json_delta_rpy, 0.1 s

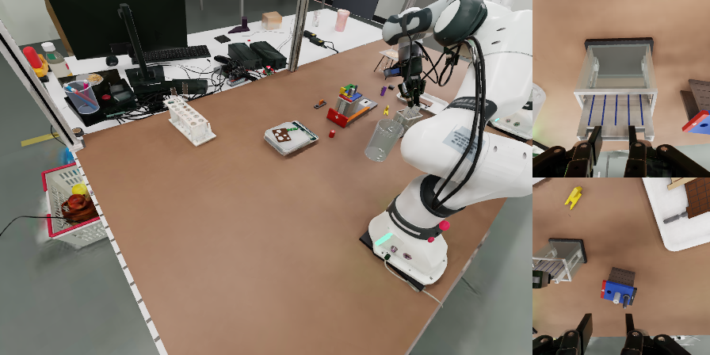R 285 -209 271, -38 28 -88, -30 -94 -17, 39. L 283 -7 143, -61 20 -77, -27 -96 -3, 32. Camera 4 1103 672, 47 -47 -75, -64 -76 8

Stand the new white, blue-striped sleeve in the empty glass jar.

{"right": {"grip": 0.45}, "left": {"position": {"x": 0.0, "y": 0.0, "z": -2.4}, "grip": 0.00}}
